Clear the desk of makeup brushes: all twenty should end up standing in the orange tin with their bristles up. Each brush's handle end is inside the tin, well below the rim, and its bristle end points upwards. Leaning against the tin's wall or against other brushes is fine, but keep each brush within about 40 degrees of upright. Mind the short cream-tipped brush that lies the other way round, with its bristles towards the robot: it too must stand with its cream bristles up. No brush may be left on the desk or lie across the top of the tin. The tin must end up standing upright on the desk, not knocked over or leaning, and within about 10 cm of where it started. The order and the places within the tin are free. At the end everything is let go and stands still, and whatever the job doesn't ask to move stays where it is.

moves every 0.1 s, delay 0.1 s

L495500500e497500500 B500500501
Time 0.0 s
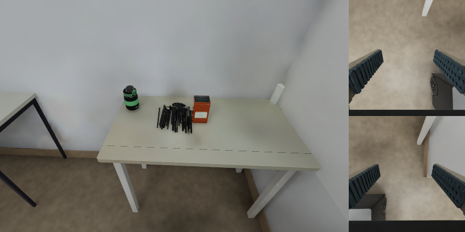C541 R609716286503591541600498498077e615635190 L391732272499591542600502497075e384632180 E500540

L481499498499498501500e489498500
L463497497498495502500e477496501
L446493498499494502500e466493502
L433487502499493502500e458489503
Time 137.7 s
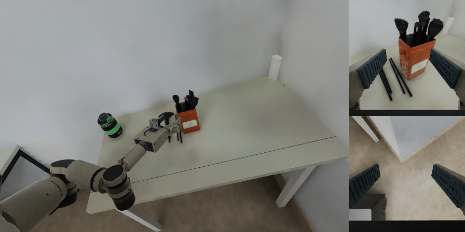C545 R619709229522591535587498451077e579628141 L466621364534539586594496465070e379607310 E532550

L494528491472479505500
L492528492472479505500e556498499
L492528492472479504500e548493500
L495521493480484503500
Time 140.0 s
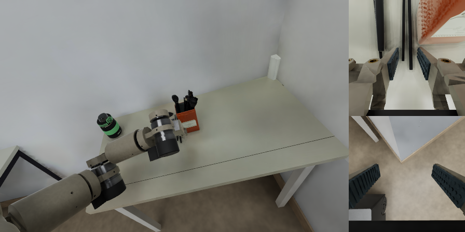C544 R619710229522591535587498451077e579629142 L466653365497590544600499509030e412607315 E532550

L499504500500500501469
L500501500500500501469
L500500500500500500481
L500500500500500500492
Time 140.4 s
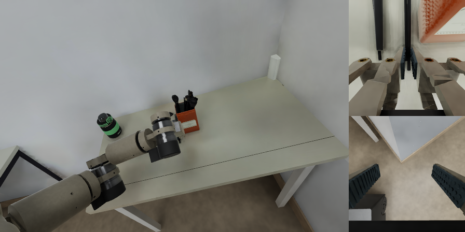C544 R619710229522591535587498451077e579629142 L466655365496590544600500509009e412607314 E532550

L500492494500500500492
L500485488500500500492
L502491469
L502498452
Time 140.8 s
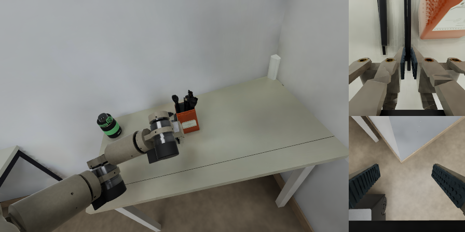C544 R619710229522591535587498451077e579629142 L466651361496590544600501509009e413608313 E532550

L502501446
L502501446
L502502459e503508487
L502504472e501504494
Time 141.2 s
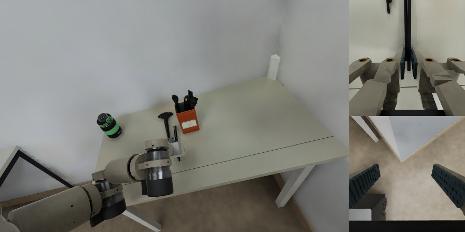C544 R619710229522591535587498451077e579629142 L466651339496590544600500509009e416614304 E532550

L500506486
L500509493
L500506497500500500523
L500501499500500500523
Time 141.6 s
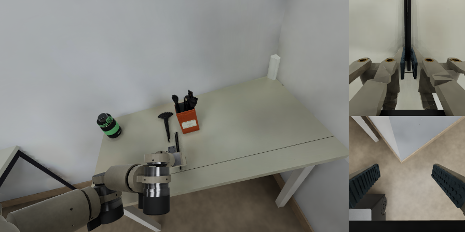C544 R619710229522591535587498451077e579629142 L466654333496590544600500509010e415615303 E532550

L499496511495500499518
L498492521491500499500
L496495538480499498500
L495500550470499497500
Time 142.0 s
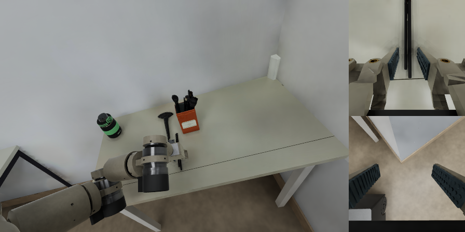C544 R619710229522591535587498451077e579629142 L466653339497595532600501508030e415611308 E532550

L497498542476499497500
L497497530484499498500e502467527
L499498516492499499500e500481515
L499498506
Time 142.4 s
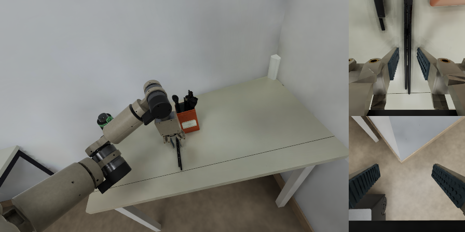C544 R619710229522591535587498451077e579629142 L464653354500600500600500509030e415598322 E532550

hold
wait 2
L499501510
L499503520
L499503517
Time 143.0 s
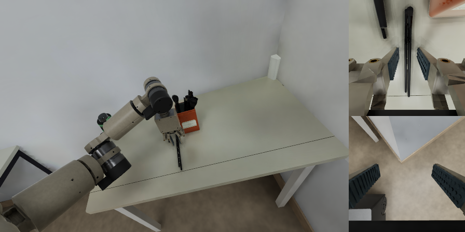C544 R619710229522591535587498451077e579629142 L464653358500600500600500509030e416596323 E532550

L499504511
L500505506
L500505502
L500503500500500500470
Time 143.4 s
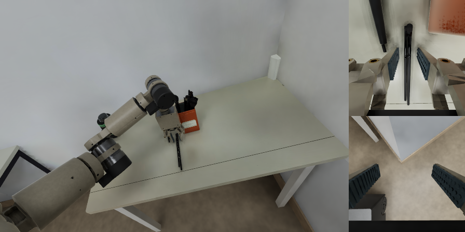C544 R619710229522591535587498451077e579629142 L464655362500600500600500509030e417593324 E532550

L500501500500500500470
L500500500500500500481
L500500499500500500490
L500488499500500500490
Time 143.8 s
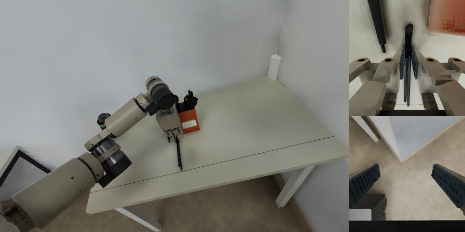C544 R619710229522591535587498451077e579629142 L464656362500600500600500509011e416593324 E532550

L500476499500500500490
L500457500506502500490
L499443500512503500490
L500440502517504499490
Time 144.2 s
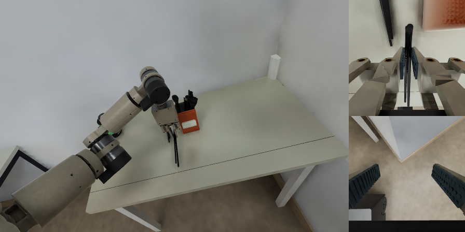C544 R619710229522591535587498451077e579629142 L463642361499600506600500507010e416590326 E532550

L500441503520505500490e495485509
L499441503521505500490e495480511
L498441505522505500490
L501444506524507498490
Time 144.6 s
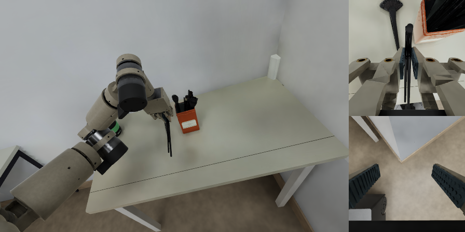C544 R619710229522591535587498451077e579629142 L463616362501594535600499500010e415584330 E532550

L504446507525508497490
L508452510528511495490e482484510
L512457512531514493490e470490510
L512466516532515492490
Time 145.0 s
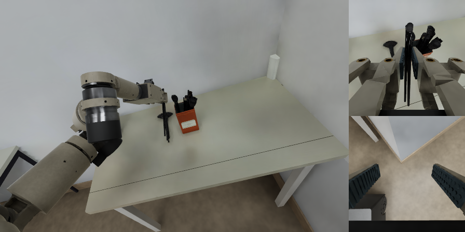C544 R619710229522591535587498451077e579629142 L466593366515571569599495484010e410579332 E532550

L516474517533517491490
L516481517533518491490
L517486517533519491490
L511494513524513493490
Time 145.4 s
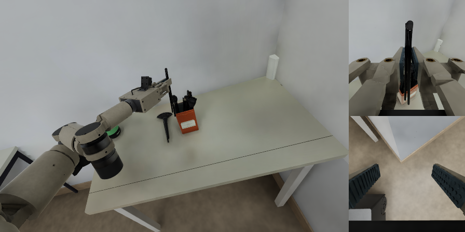C544 R619710229522591535587498451077e579629142 L475580374545524586589495455010e388586331 E532550

L504500509515507497490e466516482
L502499505507504499490e485511489
L499503501
hold
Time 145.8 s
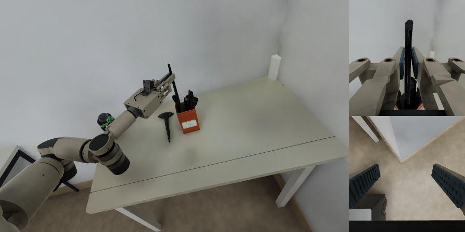C544 R619710229522591535587498451077e579629142 L477579377555505584584501445010e373592324 E532550

hold
hold
L499510499
L499521499
L499533499
